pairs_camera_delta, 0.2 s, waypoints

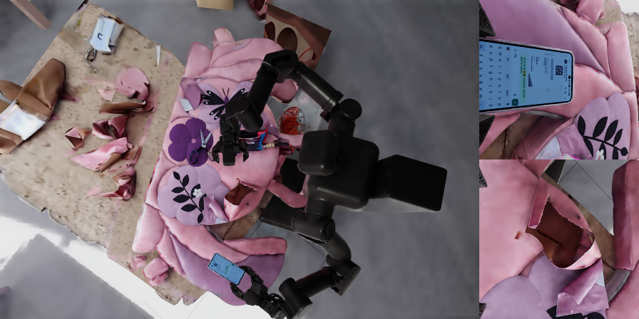R -36 12 1241, 3 54 84, -100 5 1, 103. L -15 522 1256, -64 -25 72, 50 -85 14, 77. Camera 1536, 0 -18 -98

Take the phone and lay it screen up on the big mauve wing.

R: position x=+0 y=+0 z=+0 rotation rx=-0.1 ry=-0.2 rz=+0.0 | L: position x=+14 y=+79 z=+57 rotation rx=+1.0 ry=-2.0 rz=-8.2 grip=-42
